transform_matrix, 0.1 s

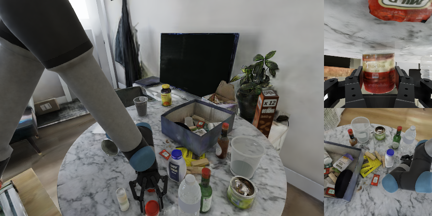R 344 -184 43, -58 -69 -43, 78 -63 -5, 43. Camera 150 -422 551, 67 59 -46, 64 -77 -5
matrix: 0.236 0.776 -0.585 0.344 0.357 -0.629 -0.690 -0.184 -0.904 -0.046 -0.426 0.043; gripper: 0.043

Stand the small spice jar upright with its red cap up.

matrix: 0.237 0.775 -0.585 0.344 0.358 -0.630 -0.690 -0.184 -0.903 -0.046 -0.426 0.043; gripper: 0.071
